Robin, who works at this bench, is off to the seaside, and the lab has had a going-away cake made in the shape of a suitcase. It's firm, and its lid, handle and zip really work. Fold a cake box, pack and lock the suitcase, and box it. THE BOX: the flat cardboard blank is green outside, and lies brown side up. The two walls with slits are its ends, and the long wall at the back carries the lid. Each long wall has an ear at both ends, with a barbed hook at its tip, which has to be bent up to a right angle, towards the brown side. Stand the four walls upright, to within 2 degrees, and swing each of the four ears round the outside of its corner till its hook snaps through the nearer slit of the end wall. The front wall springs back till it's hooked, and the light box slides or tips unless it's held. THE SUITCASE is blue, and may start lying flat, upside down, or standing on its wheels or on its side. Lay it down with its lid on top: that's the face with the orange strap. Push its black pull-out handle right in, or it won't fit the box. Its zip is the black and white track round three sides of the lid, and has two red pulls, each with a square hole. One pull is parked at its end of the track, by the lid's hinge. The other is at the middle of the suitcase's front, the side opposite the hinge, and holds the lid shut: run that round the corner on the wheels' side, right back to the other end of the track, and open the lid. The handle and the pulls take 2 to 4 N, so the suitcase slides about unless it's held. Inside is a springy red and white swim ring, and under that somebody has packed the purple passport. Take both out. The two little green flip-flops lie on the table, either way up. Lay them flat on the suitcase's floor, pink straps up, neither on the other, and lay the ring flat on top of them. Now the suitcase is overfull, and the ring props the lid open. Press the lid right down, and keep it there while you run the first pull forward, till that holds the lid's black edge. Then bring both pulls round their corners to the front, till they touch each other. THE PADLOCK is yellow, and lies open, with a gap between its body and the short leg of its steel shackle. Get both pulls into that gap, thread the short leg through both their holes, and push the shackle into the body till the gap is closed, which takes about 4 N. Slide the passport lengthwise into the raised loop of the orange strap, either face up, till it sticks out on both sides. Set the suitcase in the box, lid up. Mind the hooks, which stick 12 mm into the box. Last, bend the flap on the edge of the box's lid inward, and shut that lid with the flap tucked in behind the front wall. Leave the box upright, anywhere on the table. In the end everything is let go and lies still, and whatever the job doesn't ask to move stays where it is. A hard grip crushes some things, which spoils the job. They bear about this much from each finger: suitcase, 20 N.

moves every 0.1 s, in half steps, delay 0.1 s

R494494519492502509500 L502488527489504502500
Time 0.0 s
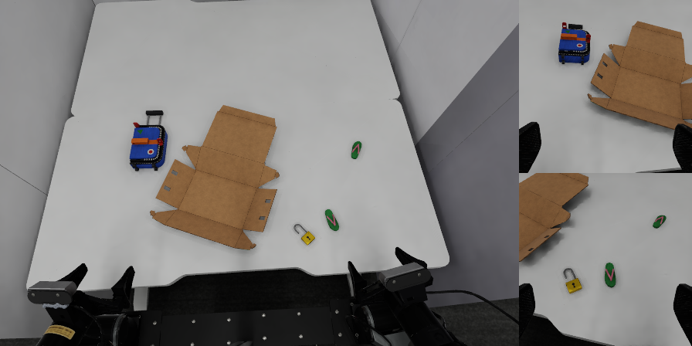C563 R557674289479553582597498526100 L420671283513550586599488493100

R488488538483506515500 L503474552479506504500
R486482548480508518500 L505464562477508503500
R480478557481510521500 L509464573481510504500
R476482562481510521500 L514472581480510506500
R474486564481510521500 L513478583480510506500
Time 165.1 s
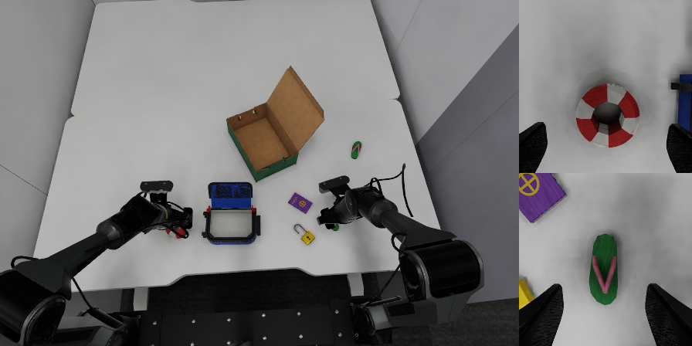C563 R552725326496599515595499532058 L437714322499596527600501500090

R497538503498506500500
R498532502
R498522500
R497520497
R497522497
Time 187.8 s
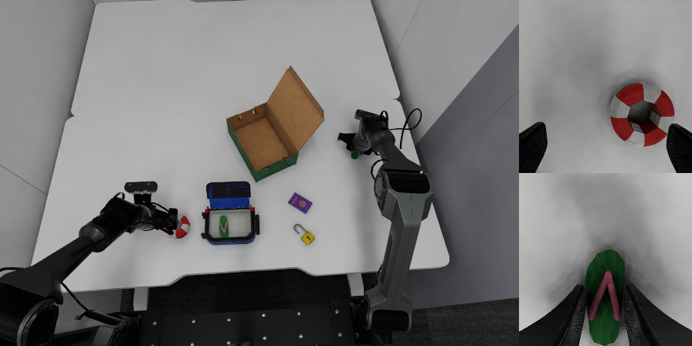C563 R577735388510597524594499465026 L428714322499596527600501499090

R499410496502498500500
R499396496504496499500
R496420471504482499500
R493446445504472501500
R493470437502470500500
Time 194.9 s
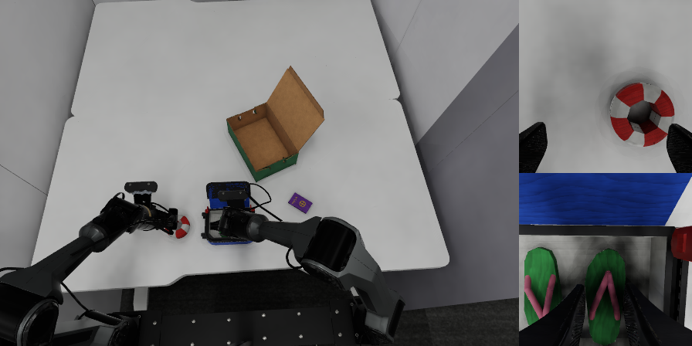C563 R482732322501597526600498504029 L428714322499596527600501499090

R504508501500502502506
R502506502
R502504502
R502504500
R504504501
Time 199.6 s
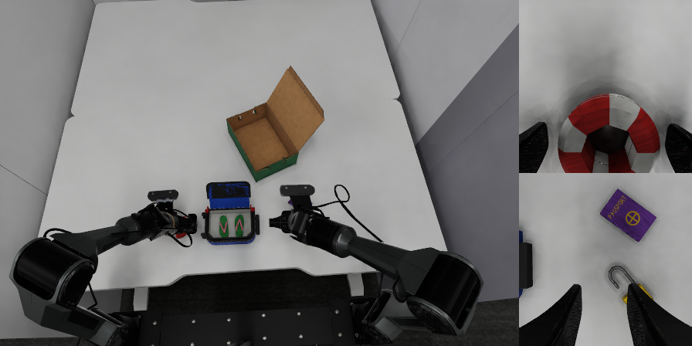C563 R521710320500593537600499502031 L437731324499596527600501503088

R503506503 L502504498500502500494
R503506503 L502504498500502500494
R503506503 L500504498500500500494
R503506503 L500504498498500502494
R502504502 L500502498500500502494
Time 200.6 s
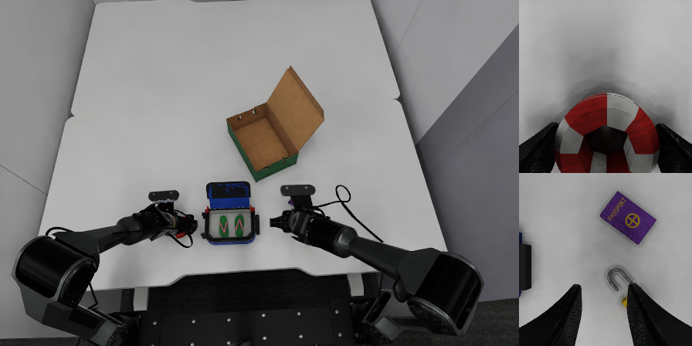C563 R521710321500593537600499503031 L437732323499596527600501503070

L500500500500500500495
L500500500500500500507
hold
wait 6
L498454500
L498408500
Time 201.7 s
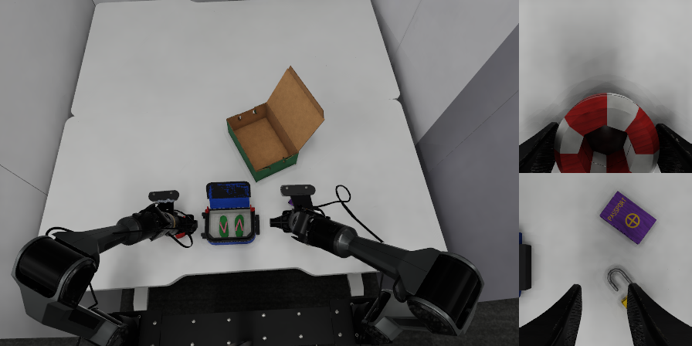C563 R521710321500593537600499503031 L437731323499596527600501503070

L504376499
L513368499
L542410497
L568450496
L582476497
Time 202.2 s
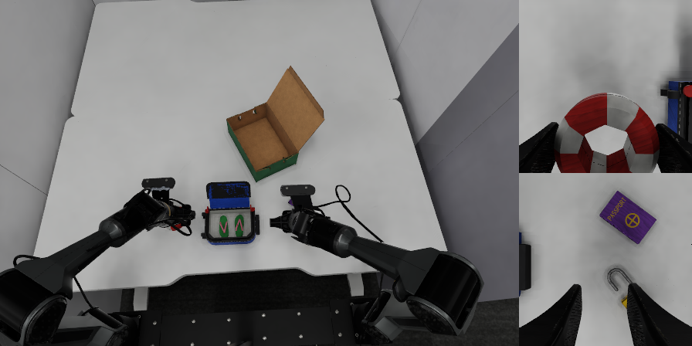C563 R521710321500593537600499503031 L440711323498596527600502501070

L586488500
L584492501
L585492504
L558492504
L558492504
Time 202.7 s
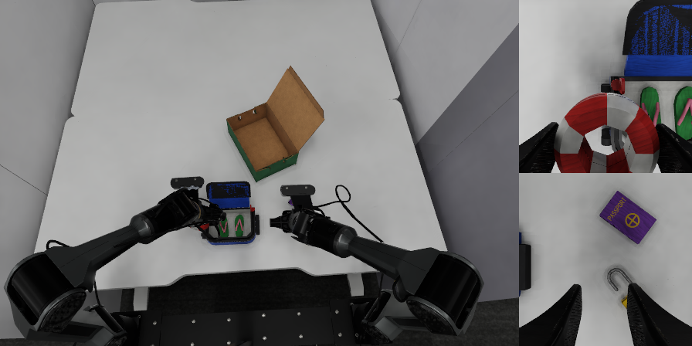C563 R521710321500593537600499503031 L457710323499596526600500502070

L567492502
L581492503
L560492505
L546510504
L540528504
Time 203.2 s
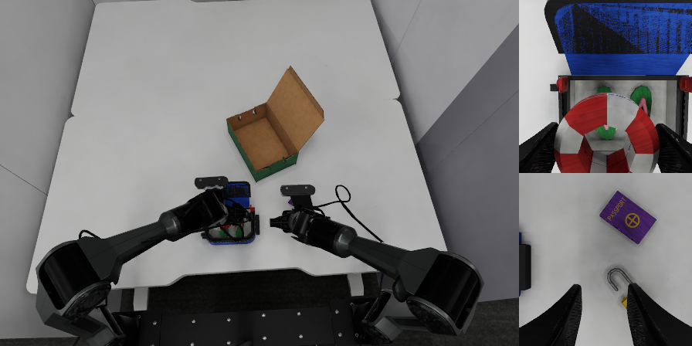C563 R521710321500593537600499503031 L472710323499596527600500502070

L530550504
L519562506
L513558507
L507554506
L505538505
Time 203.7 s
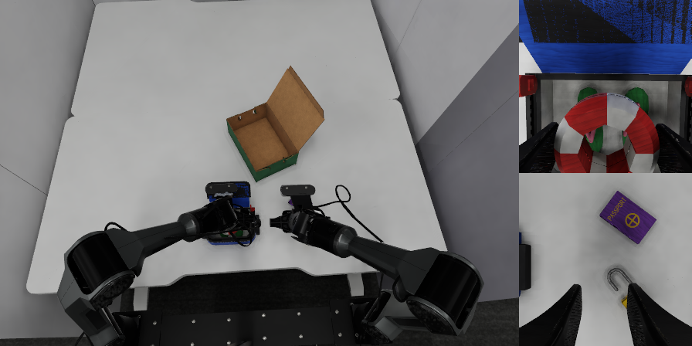C563 R521710321500593537600499503031 L476721323497597526600502503070

L503528505
L503514505501500496515
L501504504500500498515
L501500504500500498508
hold
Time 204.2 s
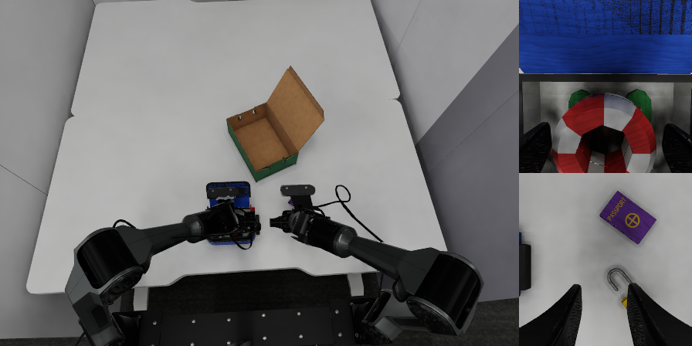C563 R521710321500593537600499503031 L476727323498596526600501502083

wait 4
L500464500
L498430500
L500400500
L498388500
L497422497
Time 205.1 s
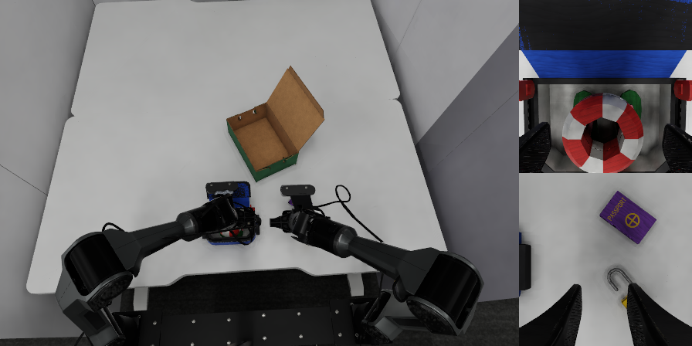C563 R521710321500593537600499503031 L477717324499596527600500502084

L497458495
L497484495
L499490496
L502490498
L502490498
L502490498
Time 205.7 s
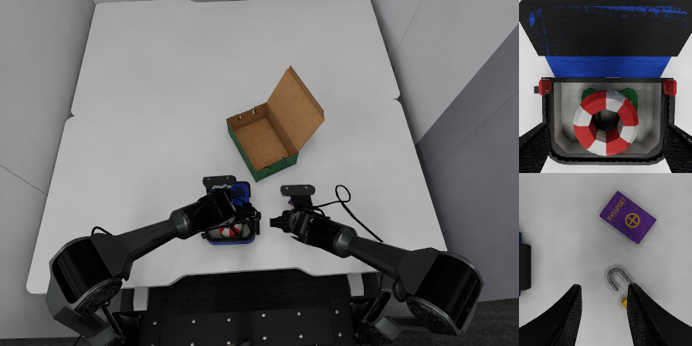C563 R521710321500593537600499503031 L476710324499596527600501502084

L500492498
L500496498
hold
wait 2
L492480521507502487500
L481462541510504473500
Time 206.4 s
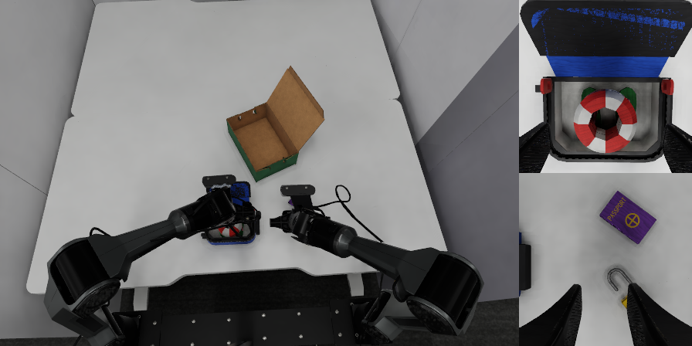C563 R521710321500593537600499503031 L476709324499596527600500502084

L479466541510504473500
L477466548511504470495
L479462553513504466495
L483470543510504471494
L490484557505504475494
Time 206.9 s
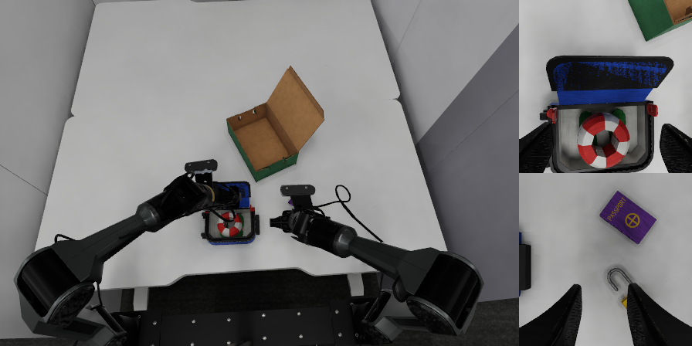C563 R521710321500593537600499503031 L472700332519592533598480499079

L497496571499504477494
L501500580497506477494
L502510586495504476494
L502520586492504478494
L499524573492504482494
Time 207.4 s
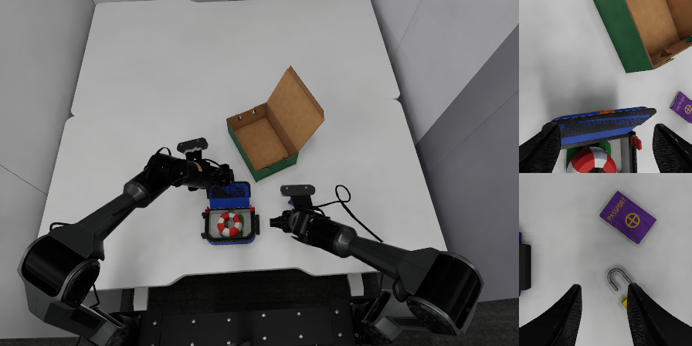C563 R521710321500593537600499503031 L472698345534589531594465497069

L491548543494504491494
L484572517497502497494
L485562505498500500494
L481568502500498500494
L477574501500496500494
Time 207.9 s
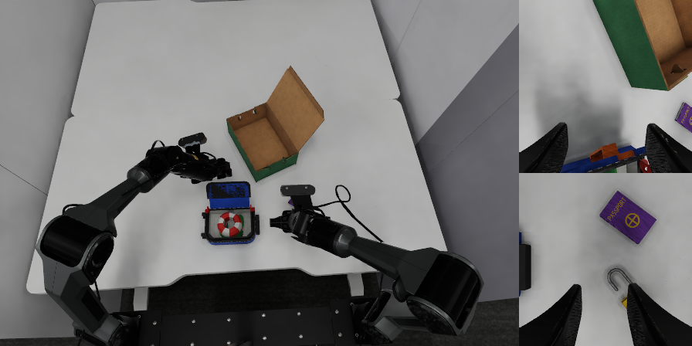C563 R521710321500593537600499503031 L471708353542587526590458495056

L482542480499498494494
L486504458498498489494
L493480437493500484494
L496478422487504483494
L498490414481506482494
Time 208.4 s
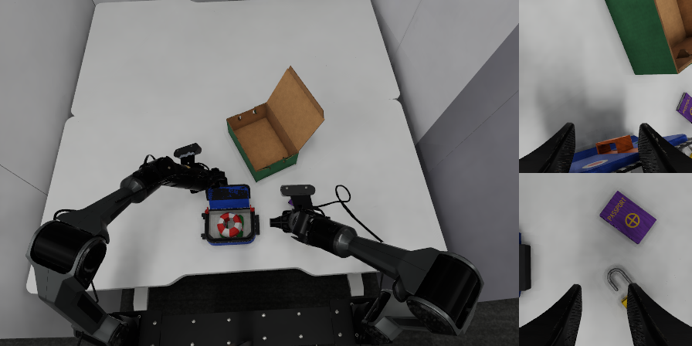C563 R521710321500593537600499503031 L469710346548584526587451496045

L501498410478508479494
L501516410476510477494
L502530413473510474494
L504548425475508474494
L503560437479508475494
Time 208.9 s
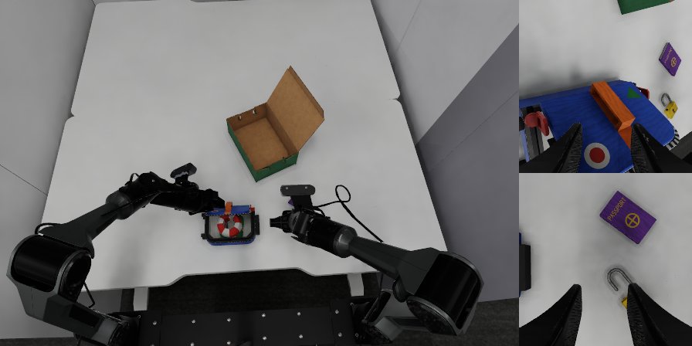C563 R521710321500593537600499503031 L470710329562578510578438498034

L501566457485504485494
L500566469491502494494
L493562476493500503494
L482562480492498510494
L477560483493498515494
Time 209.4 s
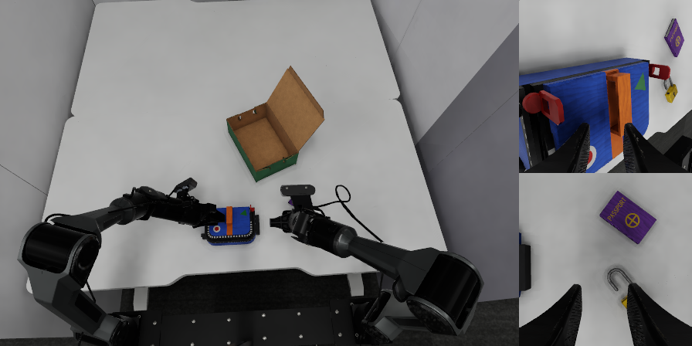C563 R521710321500593537600499503031 L470719323569572505572431500023

L473564484492498517494
L475558482493498515494
L477554483491498514494
L477552483491498514495
L479550481491498512495
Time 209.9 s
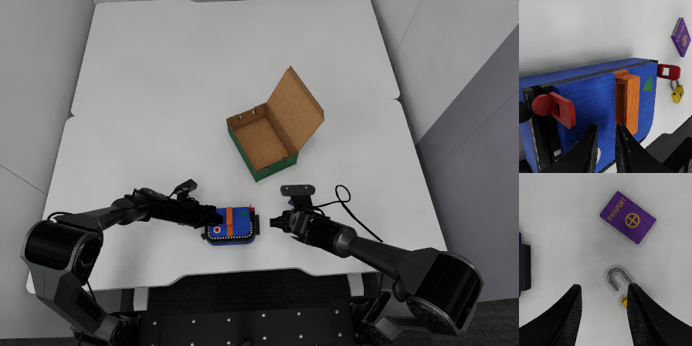C563 R521710321500593537600499503031 L470721323568573505573431500011

R478502506502500500500 L479550481491498512500
R455502511506500501500 L479548481491498512500
R437502515508500502500 L479546481489498512500
R427498517510498502500 L481546482489498512500
R427498517510498502500 L481546482489498512500
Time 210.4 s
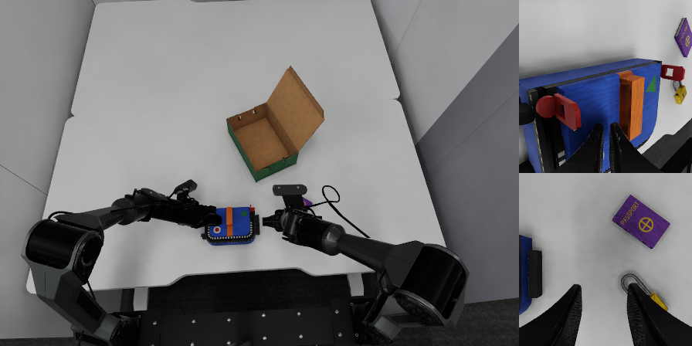C563 R515712322500592539600499502031 L470721323568573505573432500003

R429498518508500502500 L479546481489498512500
R450496512 L481546482491498512500
R457496509506500499500 L481546482492498510500
R461496508506500499500 L479546481489498512500
R459498510 L481546482489498512500
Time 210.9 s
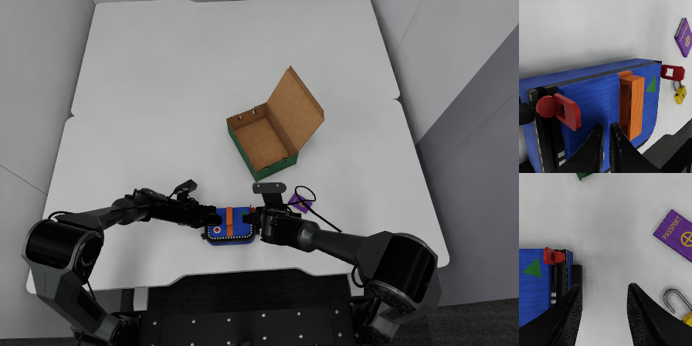C563 R503713326499590543600500502031 L470721323568573505573432500003

R472496506 L481546482489498512500
R476494505504500499500 L481544482491498512500
R479494504 L481546482491498512500
R479494504 L481546482489498512500
R479494504 L479546481489498512500
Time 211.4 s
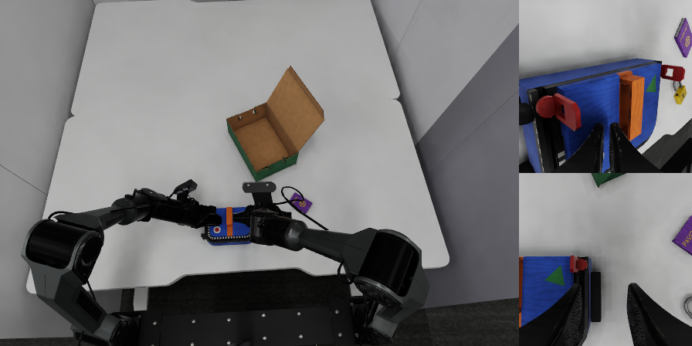C563 R498713327498589545600501502031 L470721323568573505573432500003

R481494504504500499500 L479546481489498512500
R481494504 L481546482491498512500
R481496502 L481544482491498512500
R485494501 L479546481489498512500
R492494500 L479546481489498512500
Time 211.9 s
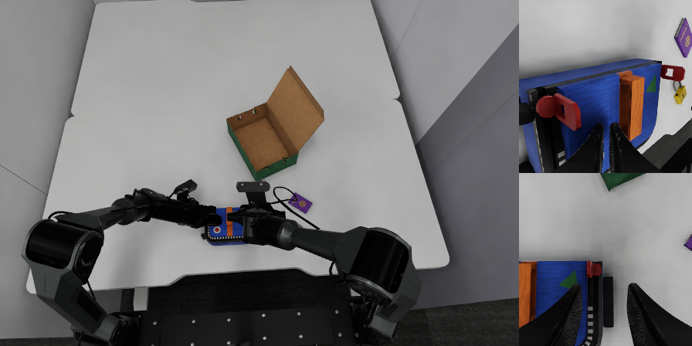C563 R494714328498589546600501502031 L470721323568573505573432500003

R496492499 L481546482489498512500
R496492499 L481546482491498512500
R496492499 L481544482491498512500
R496492499 L481546482491498512500
R498494500 L479546481489498512500
L479546481489498512500
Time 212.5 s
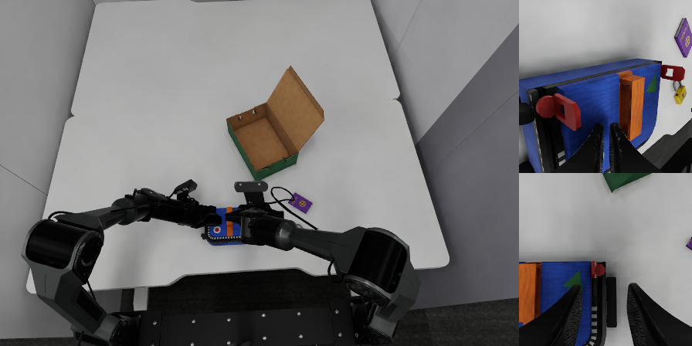C563 R493713328499589546600500502031 L470721323568573505573432500003

L481546482489498512500
L481546482489498512500
L481544482491498512500
R494514509500498500495 L481544482492498510500
R489524514500498500495 L481546482491498512500
R488532518500498500495 L479546481489498512500
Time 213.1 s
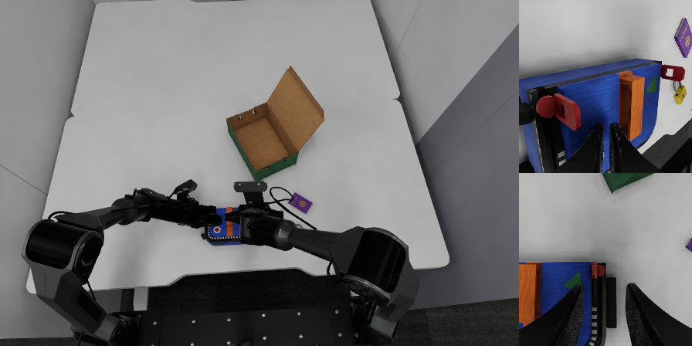C563 R493714328500589547600499503028 L470721323568573505573432500003

R486528517502500502495 L479546481489498512500
R488524518501500504495 L481546482489498512500
R490520516501500504495 L481546482491498512500
R495518515499500504495 L481544482491498512500
R495516513 L479546481491498512500
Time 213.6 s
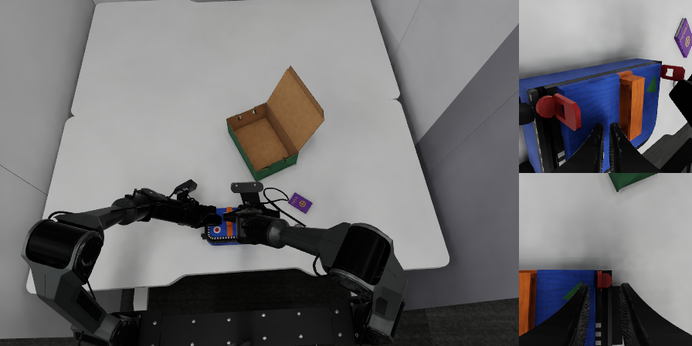C563 R492719330501588547600497504019 L470721323568573505573432500003

R497516514 L479546481489498512500
R495516513 L479546481489498512500
R496510511499500504495 L481546482489498512500
R496506507499500504495 L481544482491498512500
R497502505501500504495 L481544482491498512500
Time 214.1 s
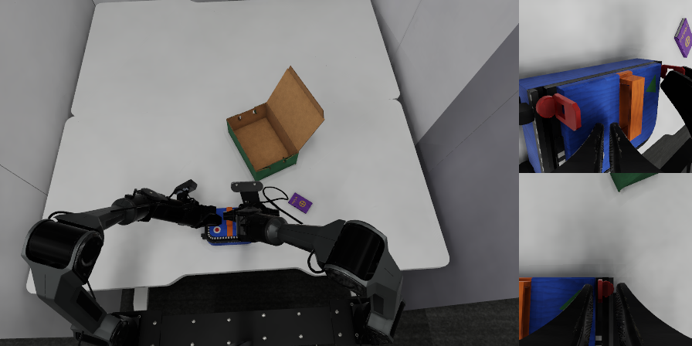C563 R492722332501588547600497504014 L470721323568573505573432500003

R497502505500500502495 L481546482491498512500
R497504503500500502495 L479546481489498512500
R499504504 L479546481489498512500
R502504502 L481544482489498512500
R502504502 L481544482491498512500
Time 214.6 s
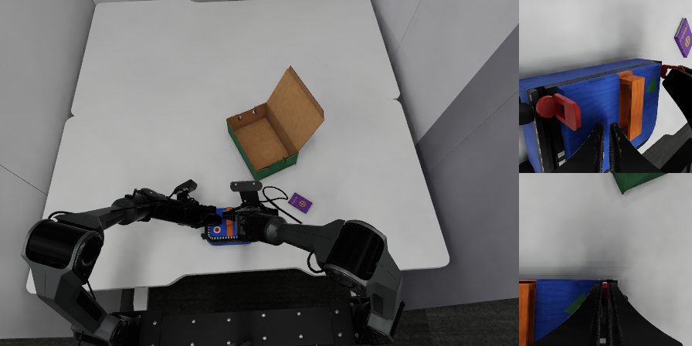C563 R491722332499588547600499504003 L470721323568573505573432500003

R503504503 L481544482492498510500
R503502503 L481546482492498510500
R503502503 L479546481491498512500
R502502502 L479546481489498512500
R503504503500502502496 L479546481489498512500
R503502503 L479546481489498512500
R503502503 L479546481489498512500
R502502500500500500508 L479544481489498512500
R502502500 L481544482489498512500
R504504501 L481544482491498512500
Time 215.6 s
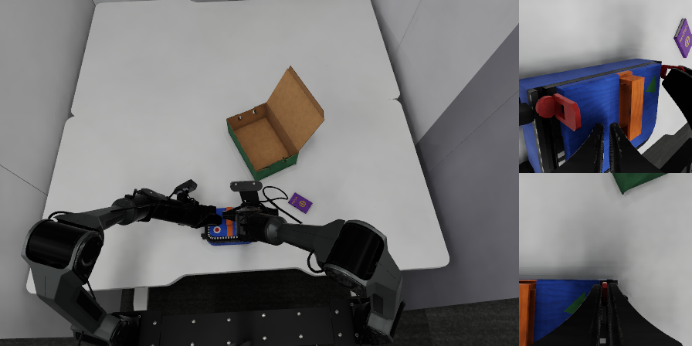C563 R491722332499588547600499504003 L470721323568573505573432500003

R503502503 L481544482491498512500
R502502500 L479546481491498512500
R502502500 L479546481491498512500
R503502503 L479546481491500512500
R503502503 L479546481491500512500
R502502500 L479546481491500512500
R502502500 L479546481491498512500
R501508488498500500500 L481544482491498512500
R500514473496500499500 L479546481491498512500
R500518461494498499500 L479546481491498512500
R501522449492498498500 L479546481491500512500
R501520437493500496500 L479546481491500512500
R501520429493498496500 L479546481491500512500
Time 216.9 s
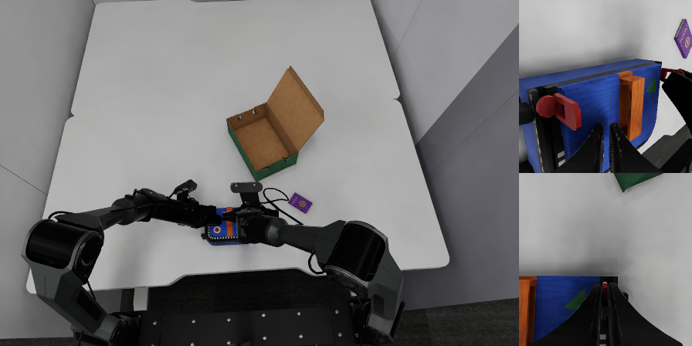C563 R491722331499588547600499504003 L470721323568573505573432501003

R502520425495498497500 L479544481491498512500
R500518422494498499500 L479544481491498512500
R500518422494498499500 L479546481491498512500
R500518424494498499500 L479546481491500512500
R507518430493500496500 L479546481491500512500
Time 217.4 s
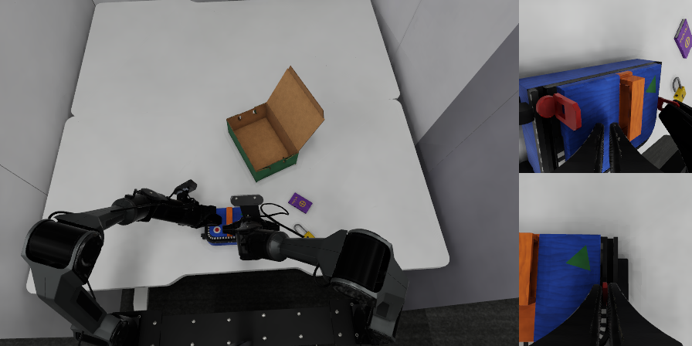C563 R491722322499588547600499504003 L470721323568573505573432501003

R514520433493502492500 L479546481491500512500
R503518439495500497500 L481544482491498512500
R490516441494498501500 L479544481491498512500
R477514444493494503500 L479544481491498512500
R467512444492492507500 L479546481491498512500
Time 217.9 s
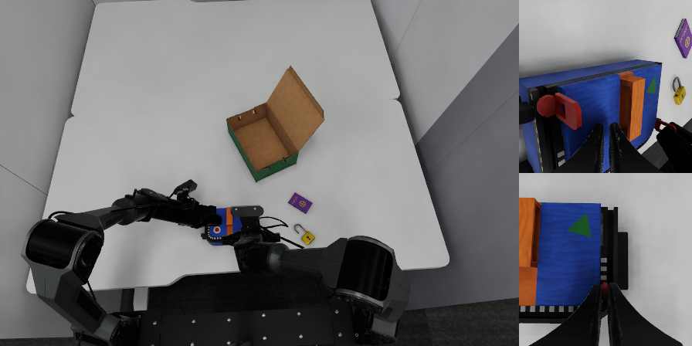C563 R491722316500588548600499503003 L470721323568573505573432501003

R468512450492492507500 L479546481491498512500
R459512452492490509500 L479546481491500512500
R450510455494488511500 L479546481491500512500
R446508454494488511500 L479544481491498512500
R448508458494488511500 L479544481491498512500
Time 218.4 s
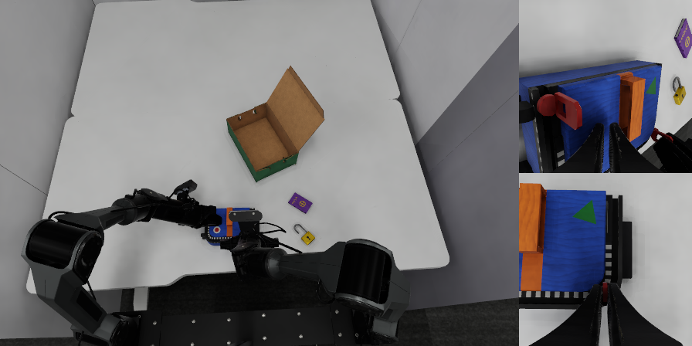C563 R490722313500588547600499503003 L470721323568573505573432501003

R446508466494488511500 L479546481491498512500
R443506471494488511500 L479546481491498512500
R443506478496490509500 L479546481491500512500
R441506481496490509500 L479546481491500512500
R441506479496490509500 L479546481491500512500
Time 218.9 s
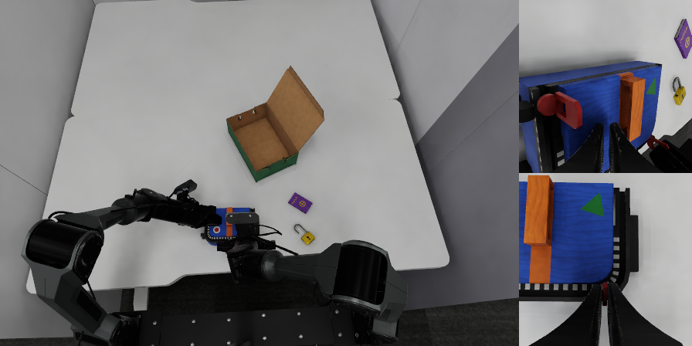C563 R489722311501588547600498502003 L470721323568573505573432501003

R445506480498488512500 L482544480491500512500
R447504481498486512500 L482544480491500512500
R449504481497486514500 L482544480491500512500
R449504481497486514500 L482544480491500512500
R449504481497486514500 L482544478491500512500
R449504481497486514500 L482544478491500512500
R449504481497486514500 L482544480491500512500
R449504481497486514500 L482544480491500512500
R444504476497486514500 L482544478491500512500
R438504473497486516500 L482544478491500512500
R435504468496486518500 L482544480491500512500
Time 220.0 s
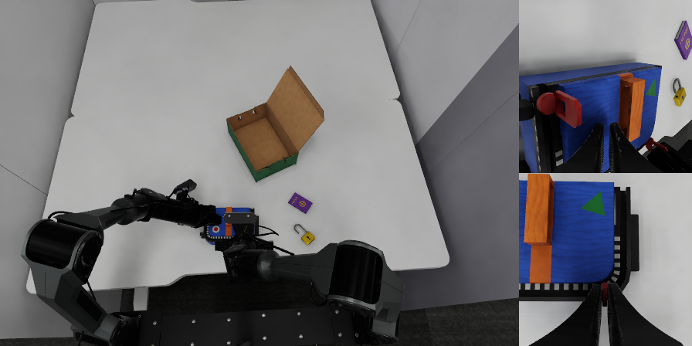C563 R487722311502589546600498500003 L469721323568573506573432501003

R441504469497486516500 L482544480491500512500
R456504474496490509500 L482544478491500512500
R460506477497494505500 L482544478491500512500
R464506478497494503500 L482544478491500512500
R474506478497494503500 L482544478491500512500
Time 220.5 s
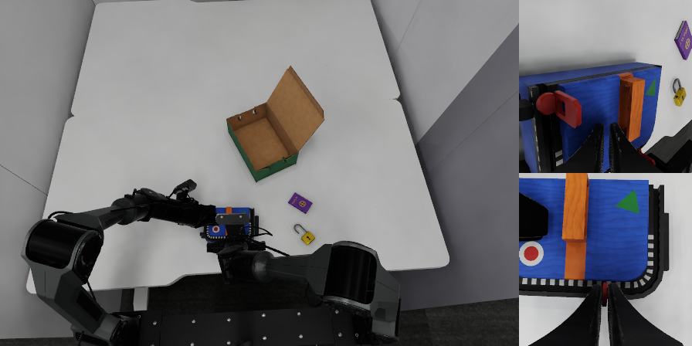C563 R481722311496588546600503503003 L469721323568573506573432501003

R482506478498494502500 L482544478491500512500
R484506478498496502500 L482546478491500512500
R485506476498496502500 L482544478492500510500
R484506478498494502500 L482544478491500512500
R486506479498494502500 L482546478491500512500
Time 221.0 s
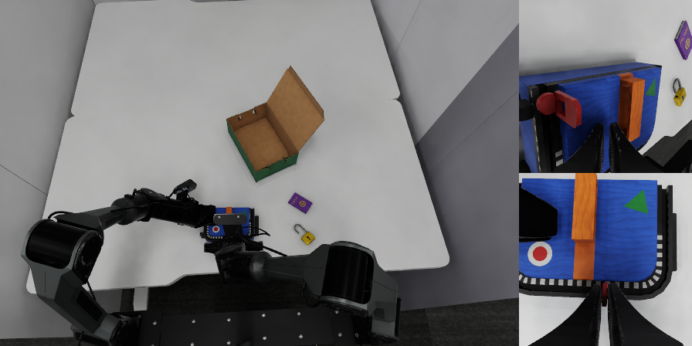C563 R480722311495588547600504503003 L469721323568573506573432501003

R488506479498494502500 L482546478489500512500
R491504484498498500514 L490516479491500506500
R492504490498500498514 L498486481492502500500
R497500497499502496508 L501472484495502497500
R507490516504506493500 L492454482494504499527
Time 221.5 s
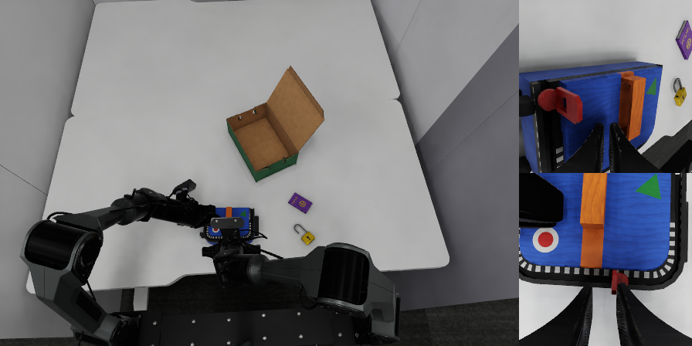C563 R478724308495589545600504505016 L469721323568574505574432502003

R511488523504508491500 L483442482493504503527
R513462505504508491500 L477462464486506517514
R513436486504506493500 L474486449481508531500
R515442487503504495500 L480502459484506525500
R528460485489500494500 L478508461486504530500
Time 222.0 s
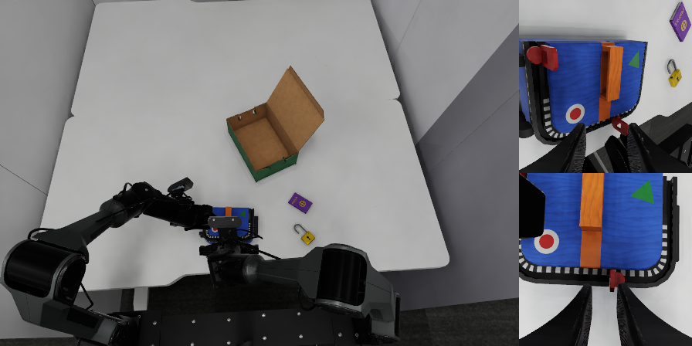C563 R478720308499589545600500502016 L467712317562579498579438503030

R540480486473498490500 L471508461488506536500
R549490482462496488500 L463506463491504543500
R555492481457496489500 L458508467494502548500
R554492485457496493500 L457506470498504549500
R552492487454498496500 L457508472502508547500
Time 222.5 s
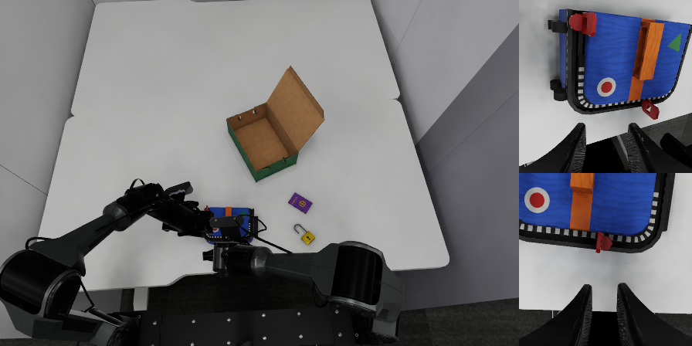C563 R481718301500597525600498509016 L461712313540592495592460507030

R545492489454500503500 L457508481508508547500
R532490482455494511500 L459506500515502546500
R517488479459492520500 L466504524526494540500
R508486481462492527500 L472502535533494536500
R497486493468496534495 L482500545539494529500
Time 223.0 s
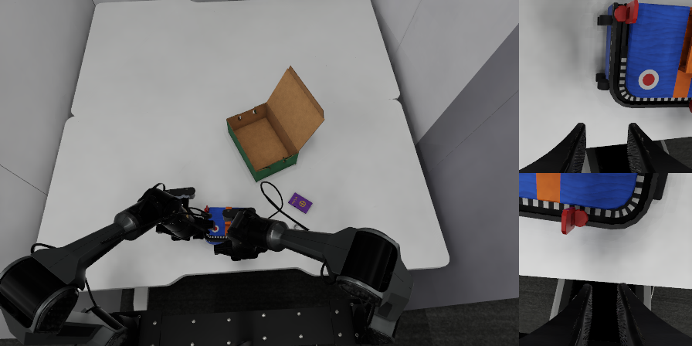C563 R487719298494600494599507511016 L454713311510599502599490501030

R489486504473498539495 L493500554542494523500
R482484519483502543495 L506500557546494514500
R480484528488502547495 L515502556547496510500
R481482543496506548500 L528502553548498504500
R482482555500510549500 L538498551547502498500
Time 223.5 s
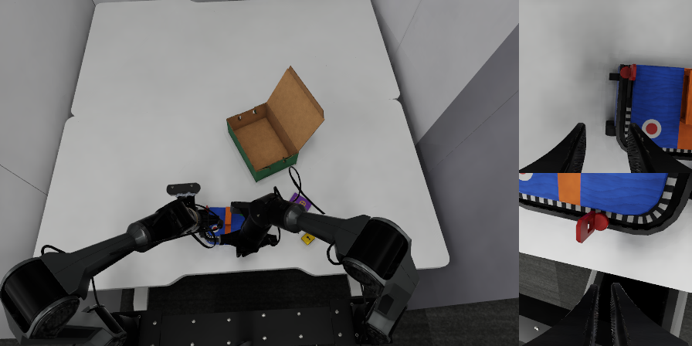C563 R483718300467592478593535507006 L455711321497595532600502504030

R487484569508514547500 L528500533531502496500
R494486578513516546500 L515504517515502497500
R504490585518518539500 L503510505
R511490592522522533500 L500514500
R512490580519522525500 L500514498
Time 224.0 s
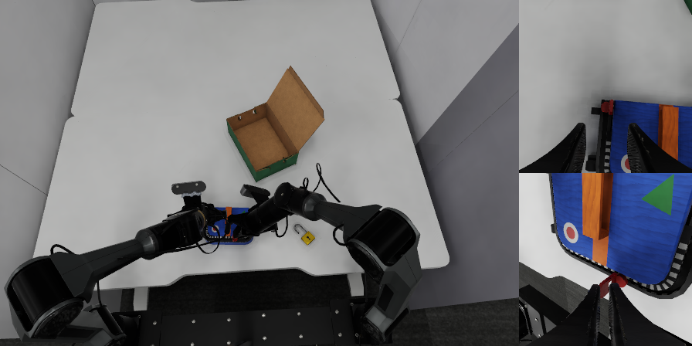C563 R480717314439578488579562502005 L459710327498588548600499505030

R505508546513510515500 L498514498
R498526518506504509500 L498510498
R499536506 L500506500
R503538503500500500500
R506522501
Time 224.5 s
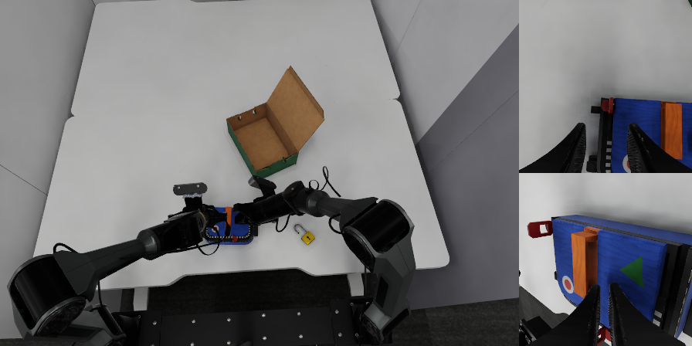C563 R480721323432574500574568500005 L459711327498588548600500503030

R511522498498500498500
R515530497497500493500
R519534496498500491500
R518532494495500493500
R520538494496500491500
